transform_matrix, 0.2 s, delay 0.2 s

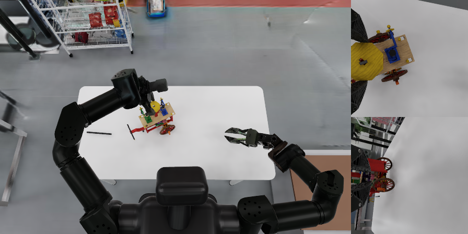R 412 -253 152, 29 82 -49, -96 25 -15, 17. L 515 129 270, 3 -24 -97, -99 -12 0, 62. Camera 29 1 1346, 37 1 -93, 1 -100 -1
right matrix: -0.001 -0.956 0.294 0.412 -0.517 0.252 0.818 -0.253 -0.856 -0.151 -0.494 0.152; gripper: 0.017
left matrix: 0.118 -0.993 0.029 0.515 -0.964 -0.122 -0.238 0.129 0.240 0.000 -0.971 0.270; gripper: 0.062

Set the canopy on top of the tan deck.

right matrix: 0.000 -0.956 0.294 0.412 -0.516 0.252 0.818 -0.253 -0.856 -0.152 -0.494 0.152
left matrix: -0.152 -0.987 -0.042 0.514 -0.959 0.158 -0.235 0.131 0.238 0.004 -0.971 0.268; gripper: 0.020
